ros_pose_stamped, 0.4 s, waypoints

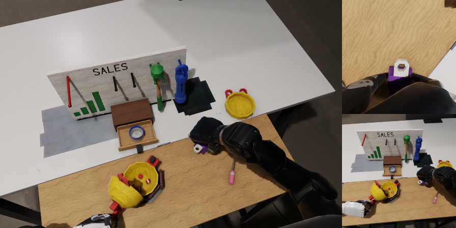R 463 -112 42, -10 13 -99, 79 61 0, 40, tips -31 80 171, -33 139 178, -32 98 117, -52 101 114, -69 103 109. L 319 189 54, 61 -59 -54, -69 -72 1, 7, tips -7 95 171, -7 128 182, 6 98 122, 25 101 123, 44 103 122. Camera 141 72 862, 48 -13 -87, -25 -97 0
right_pose: {position: {x: 0.4635, y: -0.1115, z: 0.0418}, orientation: {x: -0.439, y: -0.895, z: -0.035, w: 0.075}}
right_gripper: {position: 0.0395}
right_thumb: {thumb_x: -0.0308, thumb_y: 0.0800, thumb_z: 0.1708}
right_index: {index_x: -0.0325, index_y: 0.1394, index_z: 0.1778}
right_middle: {middle_x: -0.0325, middle_y: 0.0984, middle_z: 0.1169}
right_ring: {ring_x: -0.0515, ring_y: 0.1009, ring_z: 0.1138}
right_little: {little_x: -0.0695, little_y: 0.1029, little_z: 0.1086}
left_pose: {position: {x: 0.3191, y: 0.1895, z: 0.0540}, orientation: {x: 0.815, y: -0.326, z: 0.444, w: 0.182}}
left_gripper: {position: 0.0073}
left_thumb: {thumb_x: -0.0068, thumb_y: 0.0947, thumb_z: 0.1709}
left_index: {index_x: -0.0066, index_y: 0.1281, index_z: 0.1818}
left_middle: {middle_x: 0.0062, middle_y: 0.0981, middle_z: 0.1223}
left_ring: {ring_x: 0.0255, ring_y: 0.1006, ring_z: 0.1233}
left_little: {little_x: 0.0439, little_y: 0.1031, little_z: 0.1224}

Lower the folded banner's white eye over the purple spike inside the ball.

right_pose: {position: {x: 0.4716, y: -0.1232, z: 0.0465}, orientation: {x: -0.442, y: -0.887, z: -0.060, w: 0.118}}
right_gripper: {position: 0.0597}
right_thumb: {thumb_x: -0.0308, thumb_y: 0.0755, thumb_z: 0.1713}
right_index: {index_x: -0.0326, index_y: 0.1437, index_z: 0.1783}
left_pose: {position: {x: 0.3192, y: 0.1895, z: 0.0539}, orientation: {x: 0.815, y: -0.325, z: 0.444, w: 0.181}}
left_gripper: {position: 0.0000}
left_thumb: {thumb_x: -0.0068, thumb_y: 0.0946, thumb_z: 0.1709}
left_index: {index_x: -0.0066, index_y: 0.1276, index_z: 0.1816}
